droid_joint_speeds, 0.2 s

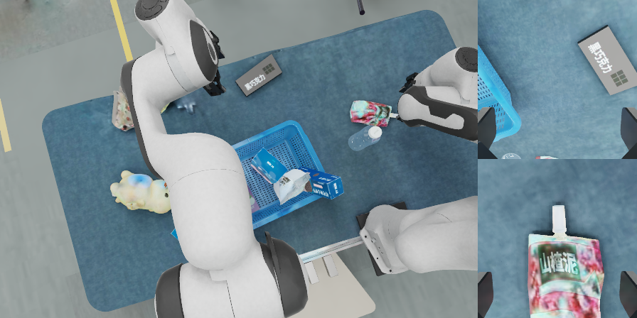R joints 10 -6 -32 -157 -7 151 56, 366 -394 110, -1 1 -100, -88 47 1, 85. L joints 20 2 -24 -111 -17 109 -118, 547 148 327, -8 -30 -95, 97 -26 0, 85. Camera 204 208 1158, 14 -4 -99, -29 -96 0

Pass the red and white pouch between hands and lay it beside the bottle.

[0.02, -0.01, -0.02, 0.00, -0.01, 0.00, 0.01, 0.00, 0.00, 0.00, 0.00, 0.00, 0.00, 0.00, 0.00, 0.00]
